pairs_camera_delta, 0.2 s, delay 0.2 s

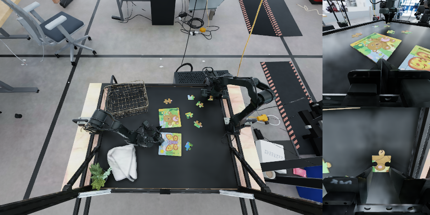R 380 -67 1017, 0 41 91, 100 8 -4, 40. L -7 140 923, 68 -40 61, 67 67 -31, 0. Camera 910, 0 -42 -91

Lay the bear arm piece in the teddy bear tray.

R: position x=+0 y=-8 z=-15 grip=-4 | L: position x=+0 y=+0 z=+0 rotation rx=+0.0 ry=+0.0 rz=+0.1
